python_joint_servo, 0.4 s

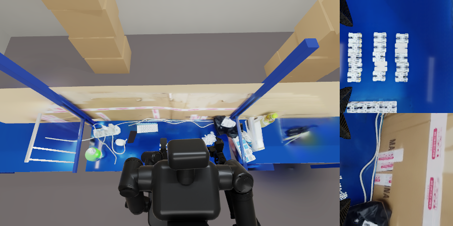R joints 59 -10 -2 -143 -6 25 3, 263 -221 183, 80 13 -59, 15 -99 -1, 95. L joints 28 2 -12 -121 44 75 50, 157 103 5, 14 0 -99, 0 -100 0, 95. Camera 15 55 1390, 34 0 -94, -2 -100 -1
right.servo_j([1.026, -0.178, -0.042, -2.491, -0.113, 0.432, 0.044])
right.gripper.move(0.095)
left.servo_j([0.495, 0.034, -0.209, -2.111, 0.762, 1.302, 0.865])
left.gripper.move(0.095)

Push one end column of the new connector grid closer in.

left.servo_j([0.457, 0.117, -0.264, -2.048, 0.877, 1.216, 0.932])
left.gripper.move(0.076)
